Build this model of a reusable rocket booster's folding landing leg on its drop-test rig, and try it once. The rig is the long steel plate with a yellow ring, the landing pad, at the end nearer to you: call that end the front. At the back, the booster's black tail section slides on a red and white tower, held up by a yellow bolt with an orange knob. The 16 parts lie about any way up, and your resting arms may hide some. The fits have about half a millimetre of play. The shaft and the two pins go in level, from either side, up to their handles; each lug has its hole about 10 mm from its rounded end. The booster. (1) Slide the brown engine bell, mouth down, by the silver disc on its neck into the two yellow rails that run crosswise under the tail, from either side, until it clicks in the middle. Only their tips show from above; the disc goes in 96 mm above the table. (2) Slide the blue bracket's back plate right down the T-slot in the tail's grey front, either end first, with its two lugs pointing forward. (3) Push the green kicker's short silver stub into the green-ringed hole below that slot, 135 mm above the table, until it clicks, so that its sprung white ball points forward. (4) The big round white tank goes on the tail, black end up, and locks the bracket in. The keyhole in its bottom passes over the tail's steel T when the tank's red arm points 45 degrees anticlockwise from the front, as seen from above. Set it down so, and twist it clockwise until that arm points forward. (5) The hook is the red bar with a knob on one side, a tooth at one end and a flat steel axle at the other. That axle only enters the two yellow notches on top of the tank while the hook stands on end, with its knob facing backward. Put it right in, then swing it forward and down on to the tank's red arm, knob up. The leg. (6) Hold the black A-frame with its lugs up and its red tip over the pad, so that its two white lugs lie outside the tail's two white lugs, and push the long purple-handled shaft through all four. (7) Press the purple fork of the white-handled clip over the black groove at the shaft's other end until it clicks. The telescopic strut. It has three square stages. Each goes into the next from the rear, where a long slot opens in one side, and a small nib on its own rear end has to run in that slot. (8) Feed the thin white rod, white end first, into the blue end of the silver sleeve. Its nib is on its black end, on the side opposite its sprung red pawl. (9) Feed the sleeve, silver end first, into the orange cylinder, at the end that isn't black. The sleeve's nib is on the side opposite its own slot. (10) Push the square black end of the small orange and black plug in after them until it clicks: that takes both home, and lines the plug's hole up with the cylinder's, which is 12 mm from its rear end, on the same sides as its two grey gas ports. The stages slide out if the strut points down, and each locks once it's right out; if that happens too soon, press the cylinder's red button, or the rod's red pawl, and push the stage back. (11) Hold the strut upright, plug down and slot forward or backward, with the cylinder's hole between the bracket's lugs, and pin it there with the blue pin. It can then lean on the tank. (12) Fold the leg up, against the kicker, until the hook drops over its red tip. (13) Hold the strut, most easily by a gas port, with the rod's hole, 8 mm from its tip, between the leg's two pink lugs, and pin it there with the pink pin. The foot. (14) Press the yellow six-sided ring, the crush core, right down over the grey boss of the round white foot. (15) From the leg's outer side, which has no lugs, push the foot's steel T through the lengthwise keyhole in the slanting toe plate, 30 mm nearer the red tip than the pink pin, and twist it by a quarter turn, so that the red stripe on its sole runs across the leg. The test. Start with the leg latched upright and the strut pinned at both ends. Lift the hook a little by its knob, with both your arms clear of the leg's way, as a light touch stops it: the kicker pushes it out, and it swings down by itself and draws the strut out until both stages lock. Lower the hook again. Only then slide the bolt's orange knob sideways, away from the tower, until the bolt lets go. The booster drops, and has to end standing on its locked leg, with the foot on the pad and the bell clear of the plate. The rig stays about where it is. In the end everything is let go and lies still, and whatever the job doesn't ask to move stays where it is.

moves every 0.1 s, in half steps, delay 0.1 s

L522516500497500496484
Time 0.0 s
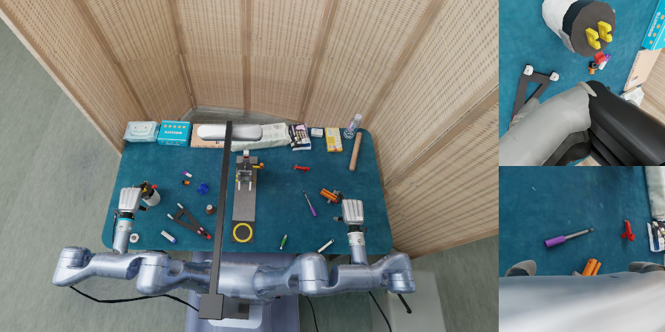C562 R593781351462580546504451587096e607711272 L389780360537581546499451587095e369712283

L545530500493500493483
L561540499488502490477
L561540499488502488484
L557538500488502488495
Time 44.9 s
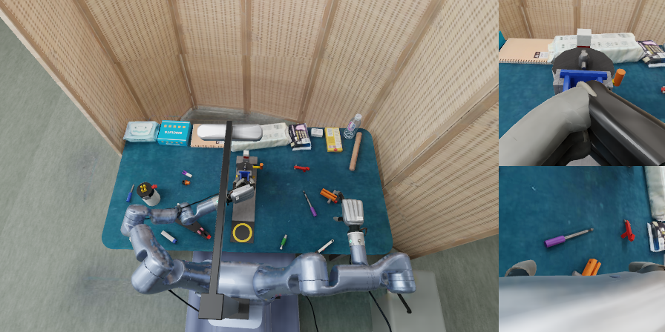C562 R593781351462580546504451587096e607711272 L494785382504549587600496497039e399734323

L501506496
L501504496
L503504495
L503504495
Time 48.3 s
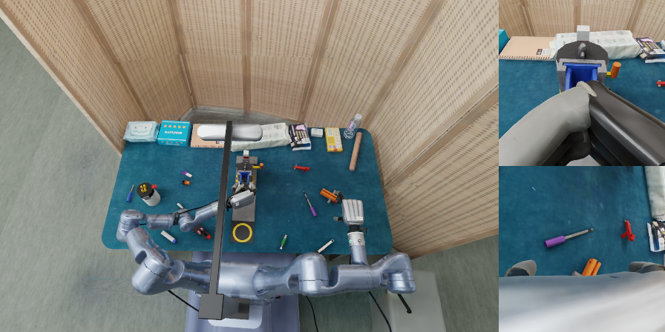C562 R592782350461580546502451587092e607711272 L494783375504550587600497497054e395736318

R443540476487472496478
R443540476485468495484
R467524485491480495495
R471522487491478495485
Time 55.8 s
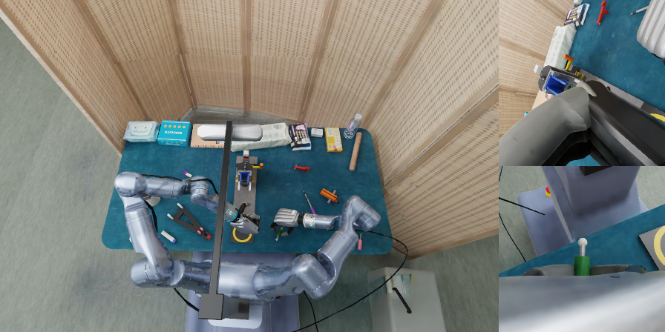C562 R531808329476577441410504542015e587707318 L501764339522558578535570438036e412684333

R476472525492502501490 L506496491502510512500
R476472525490502502490 L507496493502510510500
R466460528480504503490 L506496489501514516500
R459452542480502503490 L508494486501516518500
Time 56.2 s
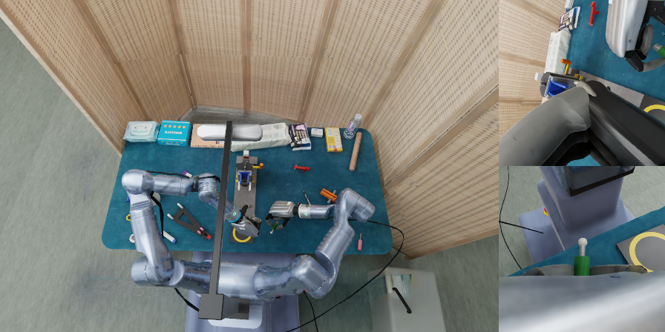C562 R526802334472570435411507545015e582702322 L502764337523560577523573436036e417682334

R476472527490500502490 L507494493502510510500
R476472523488500502490 L505498495502510512500
R468458526476506502490 L506498491501516518500
R465458531480504503490 L506498491501516518500
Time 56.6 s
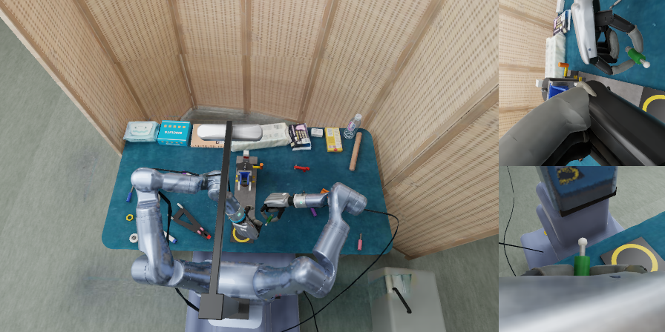C562 R520794340469560426412511546015e576699326 L503763335525561575510575435036e425680335

R470458526480502503490 L506502499501514520500
R473458519476504504490 L506506501501516520500
R477460518481502505490 L507506503503514518500
R489480508490500502490 L503504504502506510500
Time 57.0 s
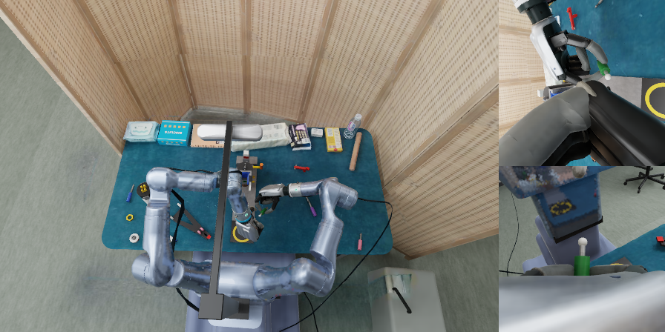C562 R513785345464546419414516548015e569697329 L504763334525564573492576436036e435680335

R491482506494500501490 L504508510501502504500
R490478504492502501490 L502514514501502504500
R491476508494500501490 L504514513501502504500
R491480506494500501490 L504512511501502504500
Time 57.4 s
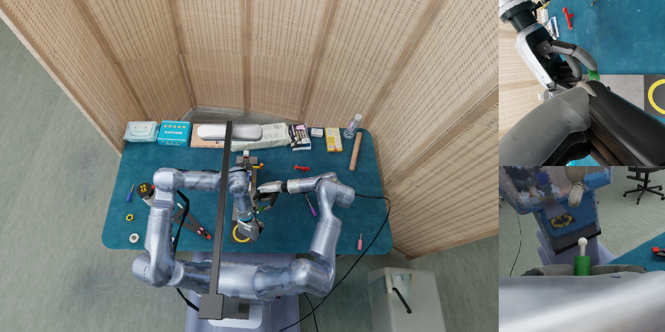C562 R511781346462540416414518547015e567696330 L505765335525565572487576436036e439681335

R493484505496500501490 L502510512
R494486503496500501490 L502508510501502504500
R494488503496500501490 L503508508
R494488503496500501490 L503508508
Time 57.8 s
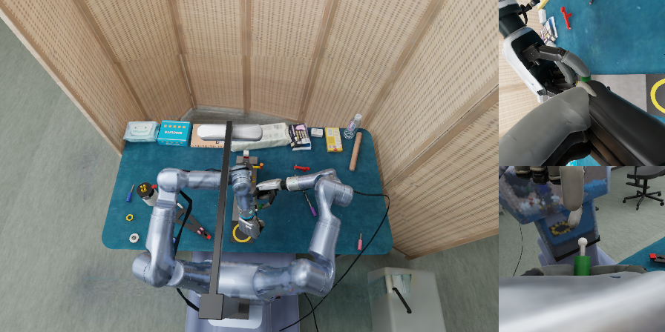C562 R510778347462537415414519547015e566695330 L505767337524565572485576436036e441683335

R494488503496500501490 L502508510500502502500
R496492503 L501506506
L501502504
L500502500
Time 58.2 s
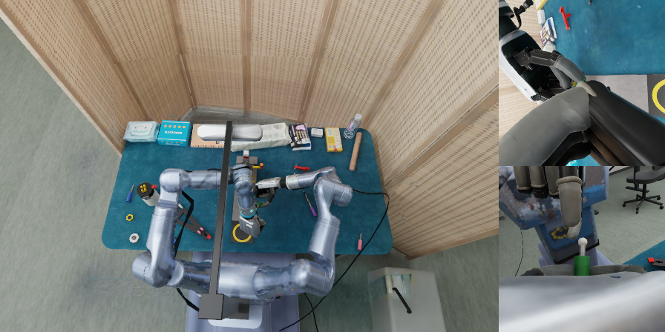C562 R509776348461535415414520547015e565695330 L506767338524565572484575436036e443684336

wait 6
L504512513
L508520525
L504516524500500500500
L501512518
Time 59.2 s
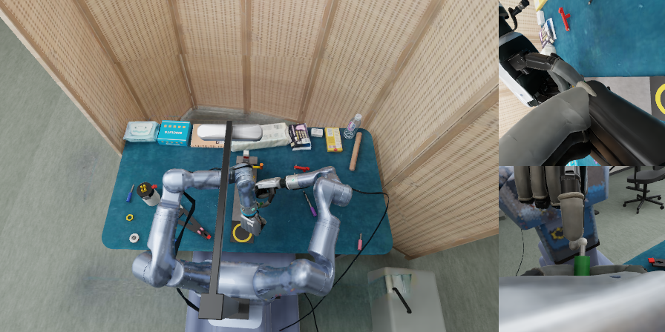C562 R509776348461535415414520547015e565695330 L507770341525565572483576437035e444686336

L501514516
L501514518500500500500
L500510514
L500510512
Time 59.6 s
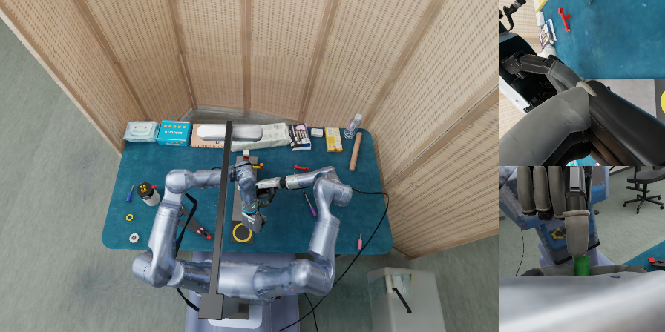C562 R509776348461535415414520547015e565695330 L508773344526565571483576437035e445688336

L502510512
L500510512
L500508512
L499504506500500500468
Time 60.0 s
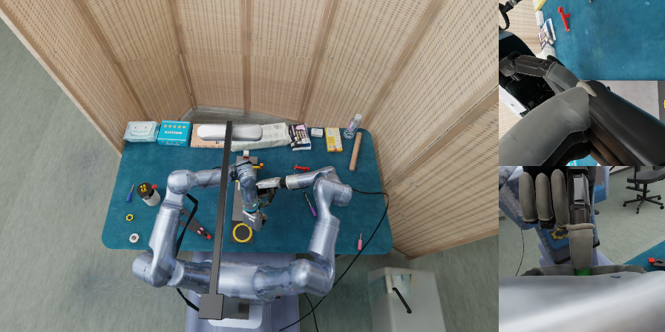C562 R509776348461535415414520547015e565695330 L509775346526565571483576437035e446690337

L498502502500500500468
L498500500500500500490
L498500500500500500490
L498500500500500500490
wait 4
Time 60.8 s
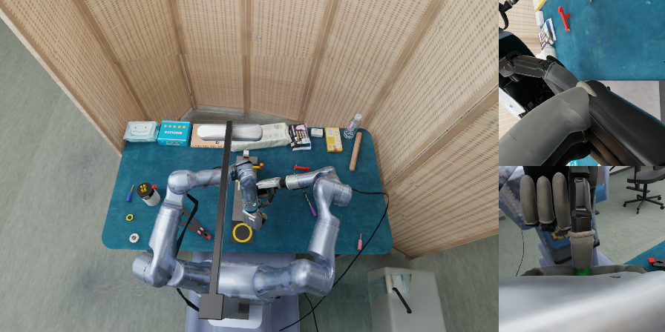C562 R509776348461535414414520547015e565695330 L509775347526565572483576437015e446690337

R500500500500500500527
R500500500500500500527
R500500500500500500516
R500500500500500500505
hold
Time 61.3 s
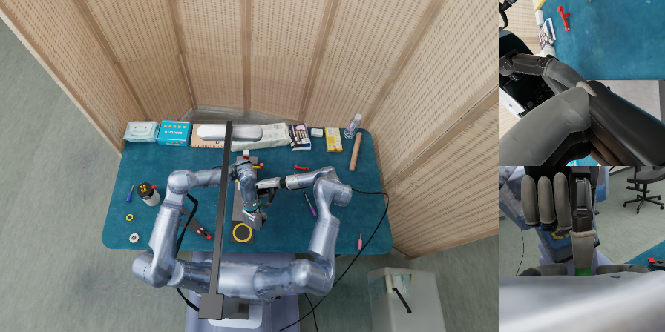C562 R509776348461535415414520547031e565695330 L508775347526565572483576437015e446690337

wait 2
R506496511
R510492521
R512492522
R508496509
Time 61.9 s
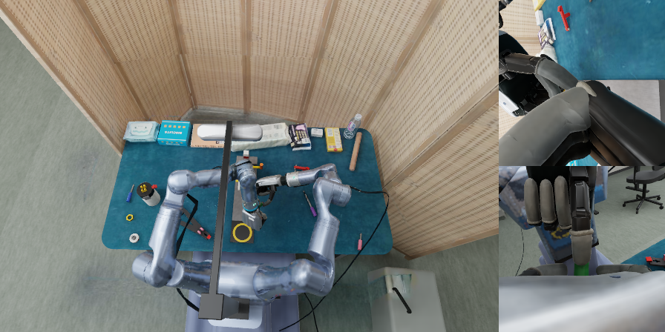C562 R510774351461535415414520547031e565696331 L508775347526565572483576437015e446690337

R505498507
R506496509
R508496513
R508498511
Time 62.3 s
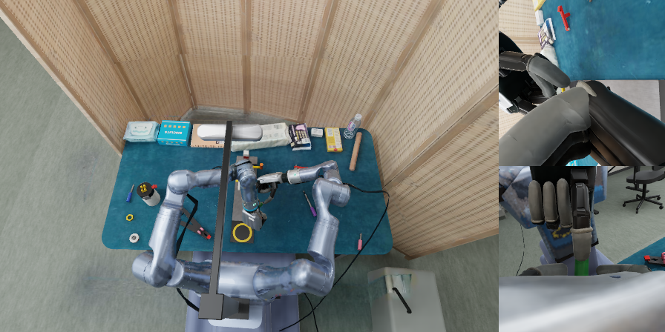C562 R511773353461535415414520547031e565698331 L508775347526565572483576437015e446690337

R508498511
R508498509
R505500503
hold
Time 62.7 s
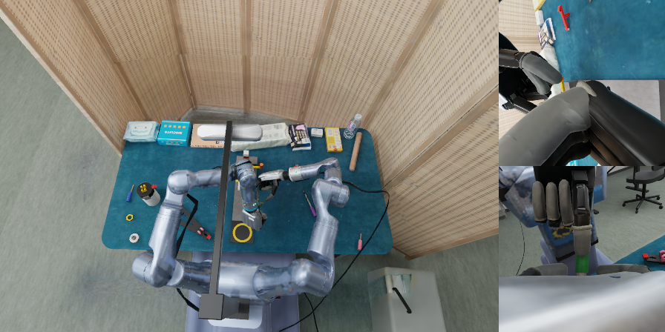C562 R512773356462535415414520547031e565700331 L508775347526565572483576437015e446690337

hold
hold
R517492503 L494512503512490500490
R532482509 L489522504524482500490
R545482488 L489526494526486499490
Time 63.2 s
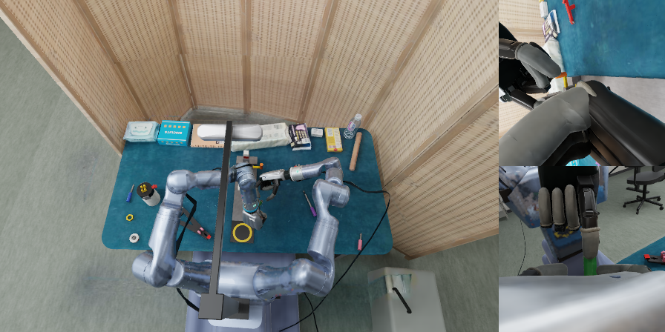C562 R515771356461534414414520547031e566699330 L507777349519558579488582443015e446688336

R550484459 L490522490524488500490
R543486456 L492518491518492501490
R539484459 L489520496516492501490
R542482452 L487522504520488500490
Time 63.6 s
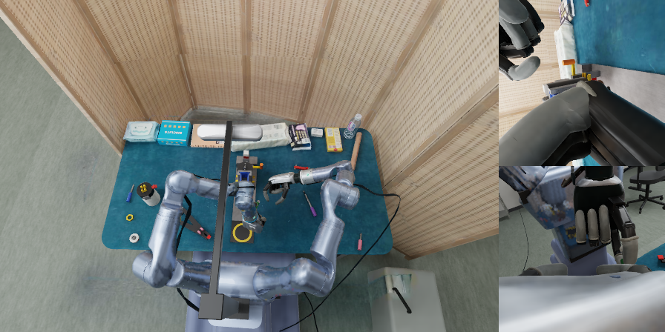C562 R523768349462535414414520547031e571695328 L505780348511546588493589454015e448684334

R542484452 L488522500518490501490
R547478465 L483528505520488500490
R554470472 L477534518527484501490
R538480485 L481526509517492503490
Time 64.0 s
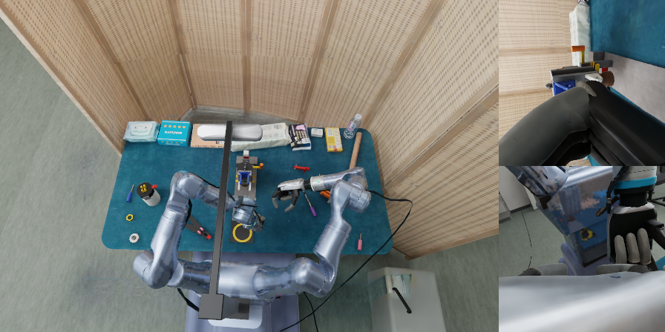C562 R533764341462534414414520547031e576689324 L502784351500531595499595469015e455683332

R513494496 L479528518517492503490
L474536537527482501490
L467542544525482504490
L472534550523486504490
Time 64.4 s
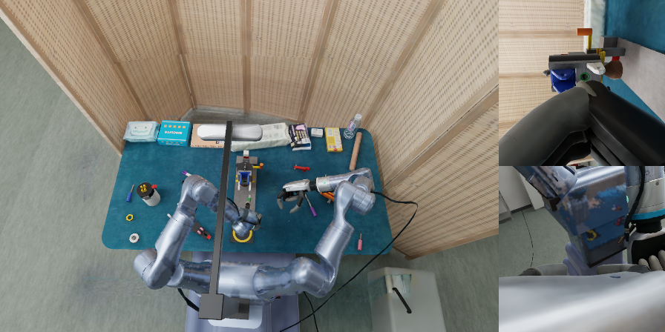C562 R536762340462534414414520547031e577688322 L498791356489516598501599484015e464687329

L476524547521488502490
L484516527511492502490
L492508526506496501490
L495504529
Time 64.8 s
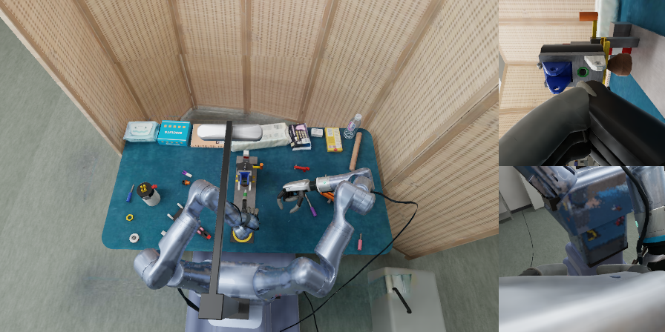C562 R536762340462535414414520547031e577688322 L494795364482504598500600496015e468694328

L495506527504496501490
L496504523e506506497
L497504517
L499502516504498499490
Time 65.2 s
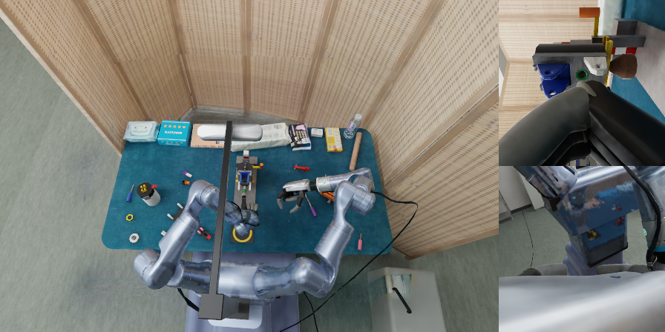C562 R536762340462535414414520547031e577688322 L493796369480502598500600498015e468696328

L498502514
L497504515
L497504515
L495504509502498502490
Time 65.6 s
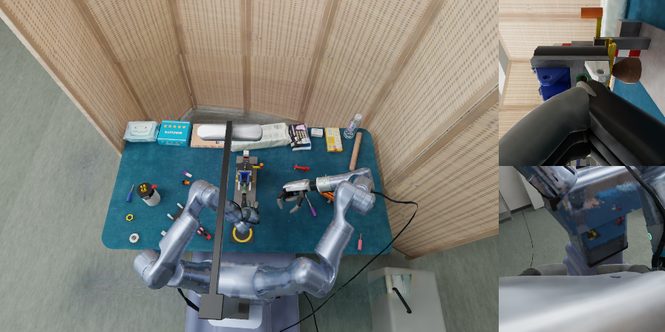C562 R536762340462535414414520547031e577688322 L493796372479500598500600500015e468697329

L496502503
hold
hold
hold
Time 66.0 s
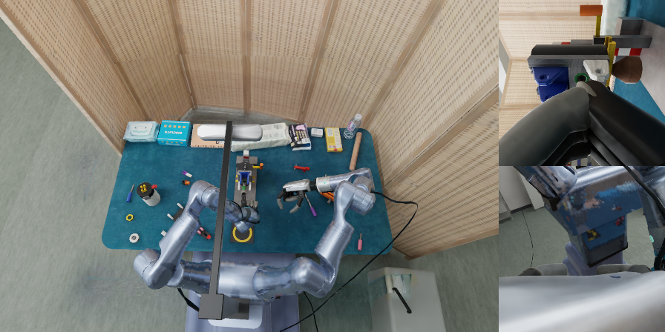C562 R536762340462535414414520547031e577688322 L493797373479500598500600500015e468697329

L501500508498498500490
L502502512
L504500510
L501502506
L499502508
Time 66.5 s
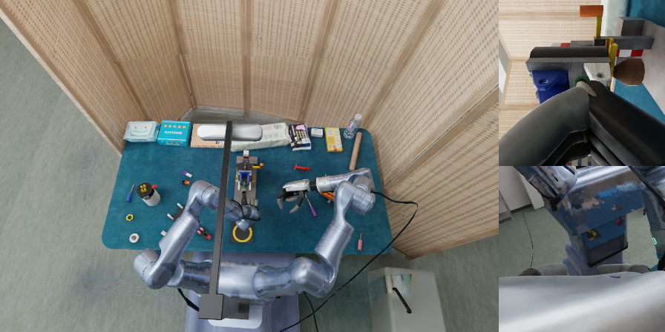C562 R536762340462535414414520547031e577688322 L493797374478500598500600500015e468697329

L500502510
L498500511
L497500507
hold
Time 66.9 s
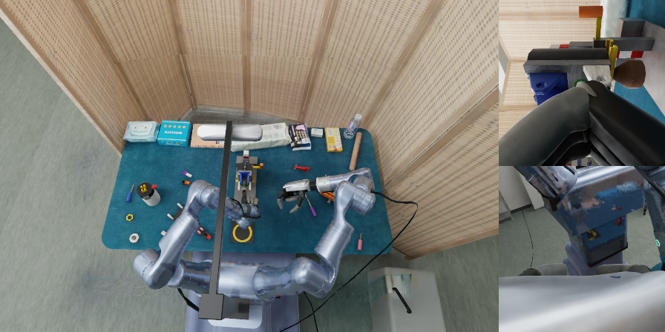C562 R536762340462535414414520547031e577688322 L493797376478500598500600500015e467698329

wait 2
L499500508
L500500512
L500500510
L500500510
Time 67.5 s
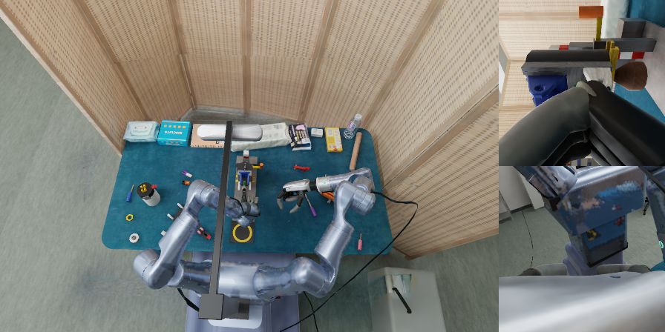C562 R536762340462535414414520547031e577688322 L493797377478500598500600499015e467698330

L500500514
L500500512
L499500506
hold
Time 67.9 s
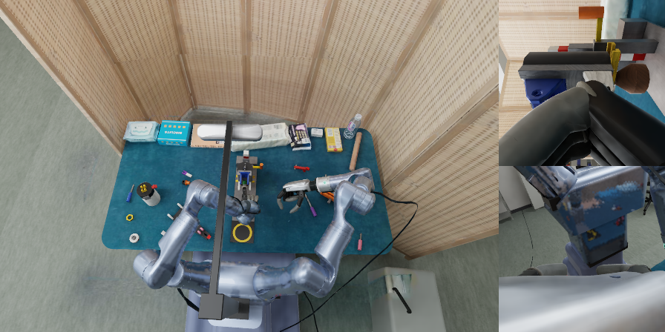C562 R536762340462535414414520547031e577688322 L493797379478501598500600499015e466698330

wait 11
L498500502500500500526
L498500502500500500526
L498500502500500500516
L500500502500500500505
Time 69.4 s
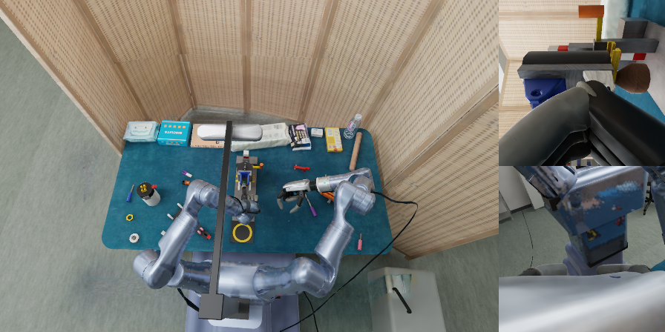C562 R536762340462535414414520547031e577688322 L493797379478501597500600499029e466698330

hold
hold
hold
L504502487
L506500477
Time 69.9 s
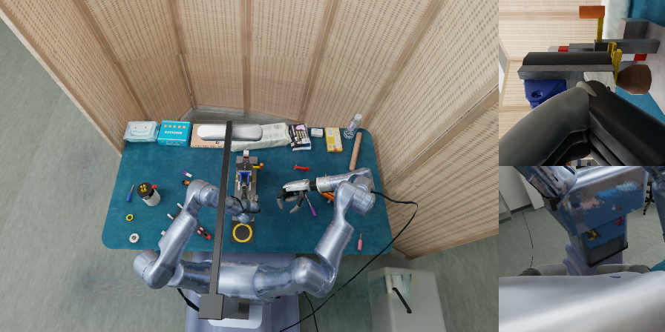C562 R536762340462535414414520547031e577688322 L493797379477501597500600499030e466698330

L508500474
L508500478
L507500483
L507500484
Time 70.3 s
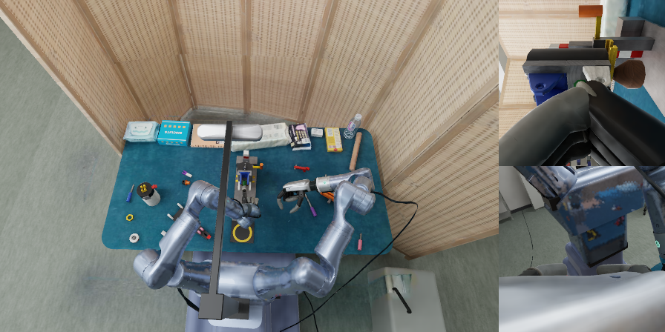C562 R536762340462535414414520547032e577688322 L494797376477501597500600499030e468698329

L507498484
L507500483
L506500487
L505500493
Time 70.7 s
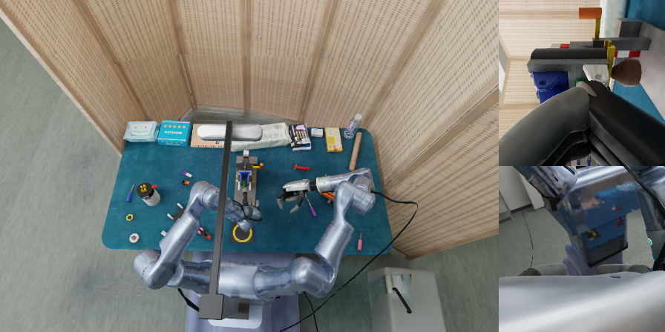C562 R536762340462535414414520547032e577688322 L494797373477501597500600499030e469698328

L504498497
L504498497
L504498497
L504498499
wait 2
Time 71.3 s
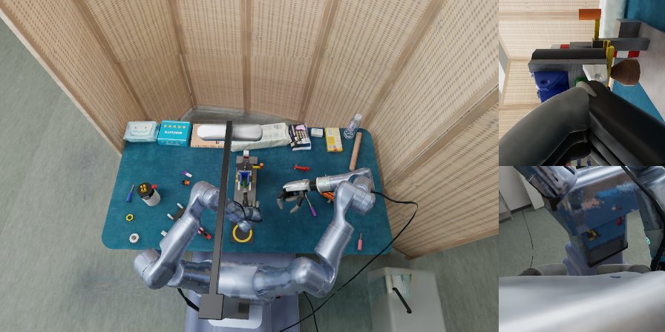C562 R536762340462535414414520547032e577688322 L495797372477501597500600499030e469697328

hold
L490498477497502505500
L478498455494502509500
L455500453492504512500
L441498464492504514500
L432498469491504516500
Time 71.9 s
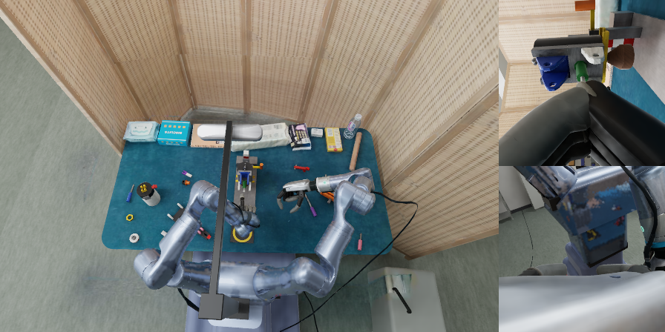C562 R536762340462535414414520547032e577688322 L489796365480503598494600495030e469694328

L428500474491502516512
L425500477491502516512
L423500477491502516508
L423500479491502516513
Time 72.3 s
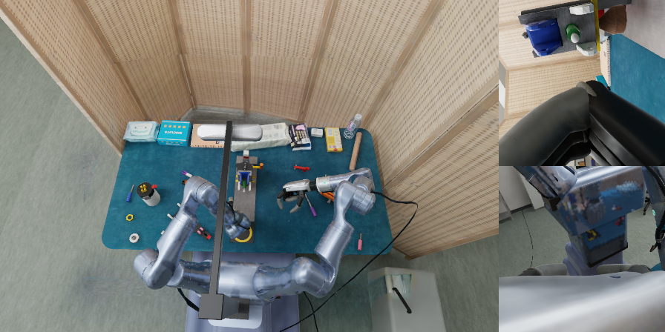C562 R536762340462535414414520547032e577688322 L474796359482508598482598489038e464690329

L424500481491504518513
L422502481491502518508
L420502484491502516513
L420500486491502516513
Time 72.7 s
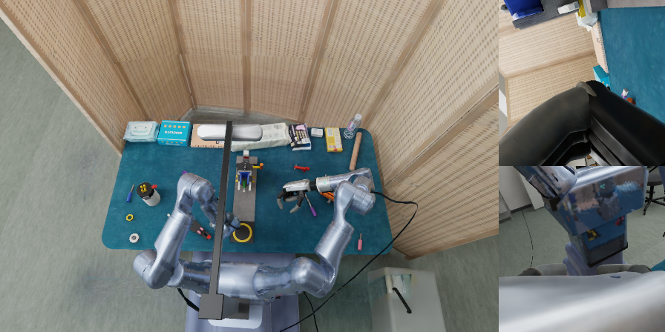C562 R536762340462535414414520547032e577688322 L461795356483511598472595484049e460688331

L422502485489502518508
L423502487489502518513
L421502491491502518513
L421502490489502518508
